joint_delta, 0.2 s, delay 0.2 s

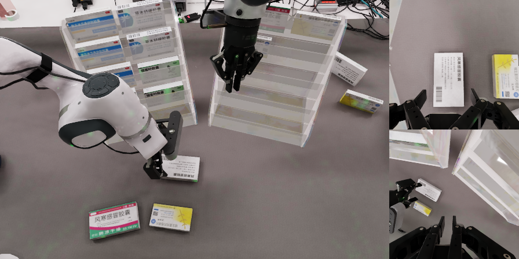R joints 16 28 28 -88 4 101 19, 431 -75 253, -35 8 -93, 36 -91 -22, 20. L joints 8 30 -50 -139 40 164 22, 316 110 57, -3 -25 -97, -99 11 0, 89. Camera -23 2 799, 52 3 -86, 0 -100 -4

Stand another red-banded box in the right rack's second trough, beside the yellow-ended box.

R477537544515518463312501 L501506500503497500508500
